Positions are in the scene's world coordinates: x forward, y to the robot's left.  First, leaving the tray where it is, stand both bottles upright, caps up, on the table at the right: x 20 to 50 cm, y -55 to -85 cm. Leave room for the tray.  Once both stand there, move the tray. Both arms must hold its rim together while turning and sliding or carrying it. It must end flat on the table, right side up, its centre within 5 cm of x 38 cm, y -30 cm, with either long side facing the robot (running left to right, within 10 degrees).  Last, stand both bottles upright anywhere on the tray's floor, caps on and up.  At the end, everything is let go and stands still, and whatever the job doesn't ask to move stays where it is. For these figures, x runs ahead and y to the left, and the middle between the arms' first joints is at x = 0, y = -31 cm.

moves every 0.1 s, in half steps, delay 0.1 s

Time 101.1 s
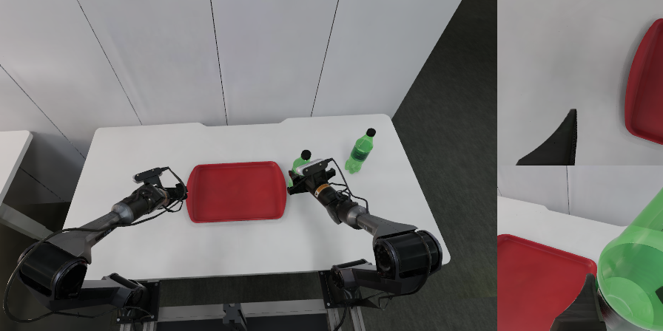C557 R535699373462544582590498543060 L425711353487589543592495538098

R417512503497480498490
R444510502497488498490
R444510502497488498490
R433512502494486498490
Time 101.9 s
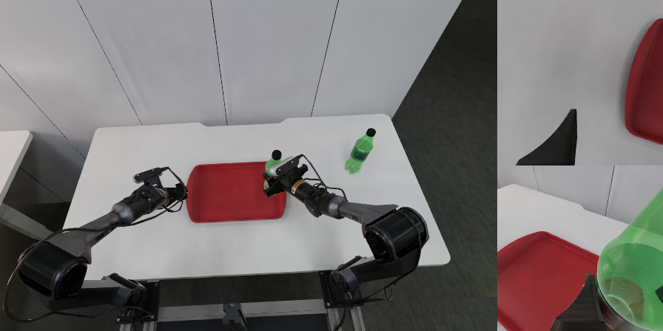C557 R513701373448546572581498559060 L425711353487589543592495538098

R417514503497486498490
R443514504497490498490
R443516501497492498490
R433520502494492498490
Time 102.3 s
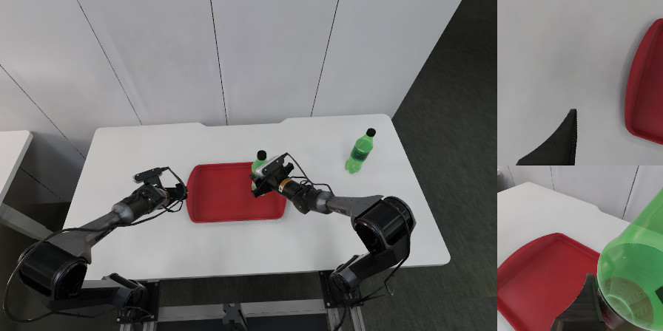C557 R501701373443547568576499565060 L425711353487589543592495538098

R418520501495488497490
R443516501497492498490
R443520501497492498490
R434524500497492498490
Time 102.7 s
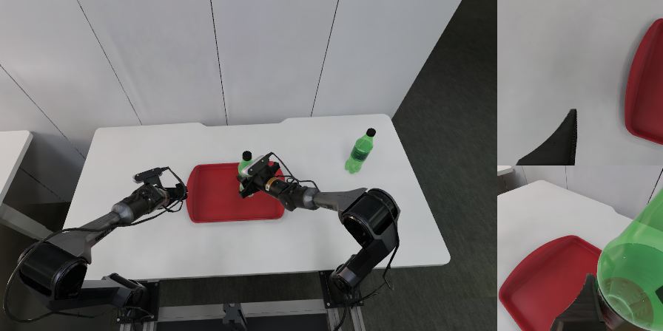C557 R489703373439548563572499570060 L425711353487589543592495538098

R424524500497492498490
R444520500497494498490
R457530502
R466540503498498499490
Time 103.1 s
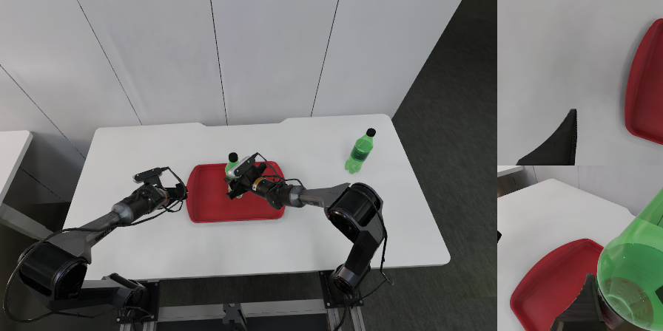C557 R479705373437549560569500573060 L425711353487589543592495538098

R469542503
R473534503500498500490
R478522504
R488520504
